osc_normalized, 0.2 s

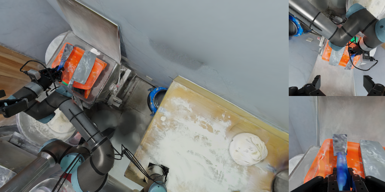R 506 544 238, 79 -1 -61, 1 -100 3, 25. L 355 401 581, 48 9 -87, -20 98 -1, 88. Camera 460 -9 1023, 8 1 -100, 34 -94 1

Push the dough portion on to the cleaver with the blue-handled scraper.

[0.000, 0.000, 0.000, 0.000, 0.000, 0.000, 0.99, 0.000, 0.000, 0.000, 0.000, 0.000, 0.000, -1.00]
